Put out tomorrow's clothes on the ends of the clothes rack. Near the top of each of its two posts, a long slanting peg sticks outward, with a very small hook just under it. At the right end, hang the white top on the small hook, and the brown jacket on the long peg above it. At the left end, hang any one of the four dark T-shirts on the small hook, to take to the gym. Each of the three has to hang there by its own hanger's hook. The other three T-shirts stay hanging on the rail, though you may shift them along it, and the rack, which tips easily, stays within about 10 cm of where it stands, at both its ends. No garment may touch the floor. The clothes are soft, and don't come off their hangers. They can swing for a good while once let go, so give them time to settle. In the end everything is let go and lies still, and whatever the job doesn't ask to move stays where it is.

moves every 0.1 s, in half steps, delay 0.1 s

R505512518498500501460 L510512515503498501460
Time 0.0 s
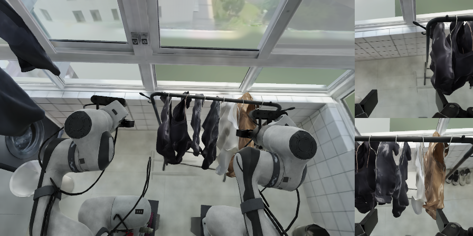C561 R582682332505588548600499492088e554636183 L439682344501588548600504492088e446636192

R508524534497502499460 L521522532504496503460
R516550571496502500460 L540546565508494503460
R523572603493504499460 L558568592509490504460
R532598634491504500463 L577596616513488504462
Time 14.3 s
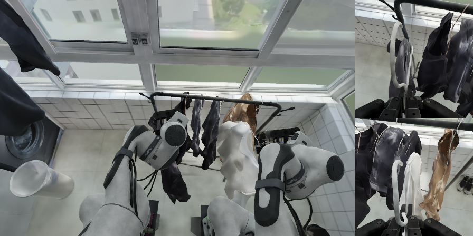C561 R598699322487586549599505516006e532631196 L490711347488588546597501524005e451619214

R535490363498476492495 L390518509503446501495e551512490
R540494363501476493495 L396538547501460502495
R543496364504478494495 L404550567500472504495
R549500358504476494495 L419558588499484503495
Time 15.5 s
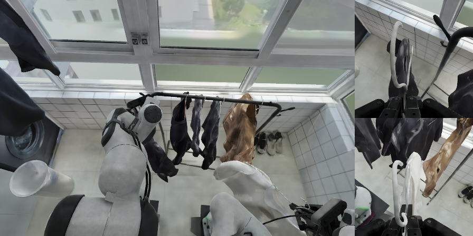C561 R623705259474582551586497551006e527642188 L453727375473586543587503548005e463610248

R620536414491492505495 L483580603495524496495
R616536441490500503495 L491574592495524496495
R617538456489506501495 L495572588497526495495
R630550483491516500495 L497578587498528496495
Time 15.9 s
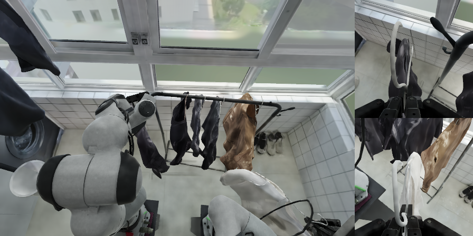C561 R638711248470581551585498553006e543635186 L448738387475586544592507538005e451610271

R644560505493526499495e627458525 L493588587499530503495
R651570553496536500495e636464529 L491608588501534506495
R650574596496544502495 L491624592503538510495
R631572638496544502495 L496632589503538510495
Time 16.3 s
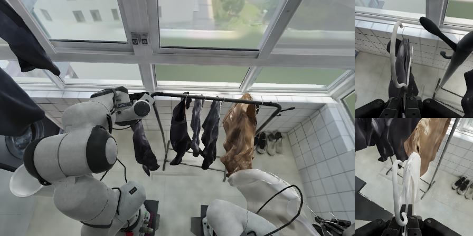C561 R656721252477581555591498541006e560631188 L444749398479585549597511523005e433617287

R612570663495542503495 L501632585505536509495
R591568683493540499495 L503620577506534508495
R573570696495538498495 L504606570508530507495
R557570704495534496495e631488586 L506584560507524505495
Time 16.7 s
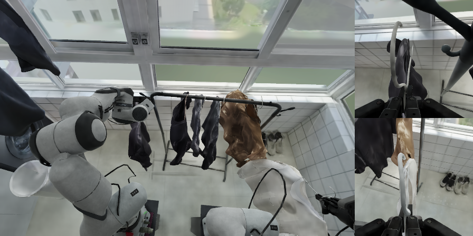C561 R671732277487580559597500522006e581630193 L442766407483583554598516506005e420630303

R547570707495532494495e635498597 L506566551507520505495
R538566710495530491495 L508540538504514503495
R534560712496530488495 L509518527504508503495
R525554712497526486495 L509504518
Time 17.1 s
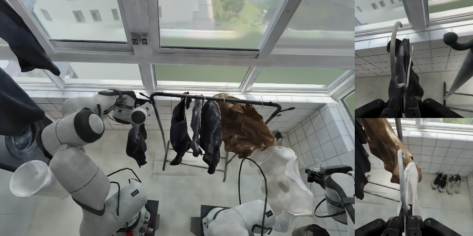C561 R676744309496580560600499508006e602630207 L441777413486581557598518497005e414640310

R525548712498524483495 L508496512
R521538709500520482495 L508494507
R525528712502520479493 L507496505
R529514698504516478493 L506496504
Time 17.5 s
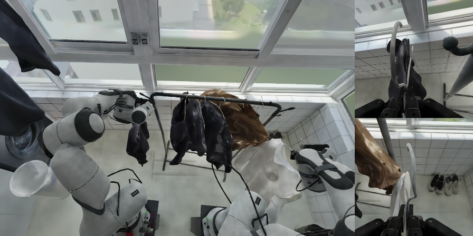C561 R673757338503582557600497499008e617633230 L442777414487581558598518497005e414641312

R532502686506514477493 L503498501
R534492663507512478493
R534490646510510479493
R529492631510508484495
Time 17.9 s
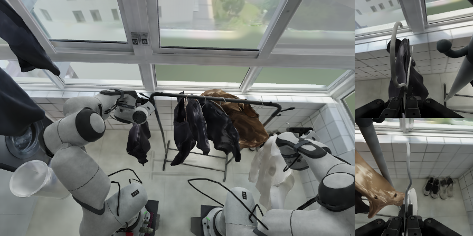C561 R671763363512582556599490494006e622636255 L443777415487580558598519496005e415641312

R521498620509508487495
R521498602508506489495
R517494590506506490495
R518486565507504492495
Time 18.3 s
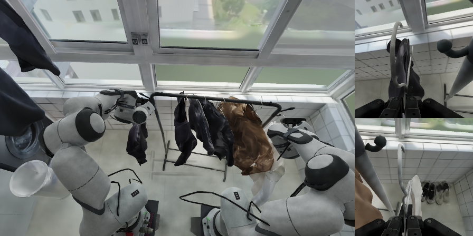C561 R670766377516581556599486492006e621640269 L442777415487580558598519496005e415641312

R525478544507504492495
R528472528507504492495
R530470519507504492495
R527470518507504492495
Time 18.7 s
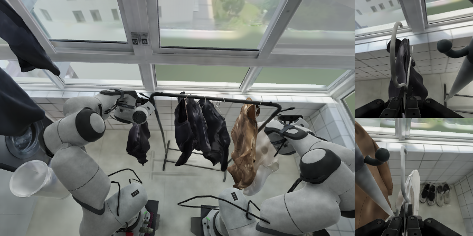C561 R670767381516581556599486492006e621642274 L442777415487580558598519496005e415641312

R523468522507502492495
R517472520506502495495
R509480518
R501488511
